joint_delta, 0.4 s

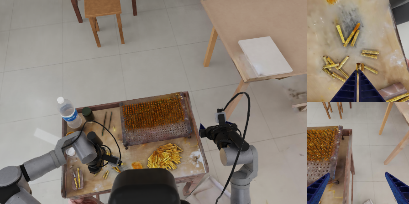R joints -9 -26 -21 -125 -38 78 -94, 455 -339 194, 79 11 -60, 13 -99 -1, 103. L joints -57 65 -64 -109 75 72 139, 324 197 64, -4 -13 -99, -96 30 0, 6. Camera 6 -50 1248, 48 -2 -88, -6 -100 -2

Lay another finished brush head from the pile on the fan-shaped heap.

L477455506506495523401496
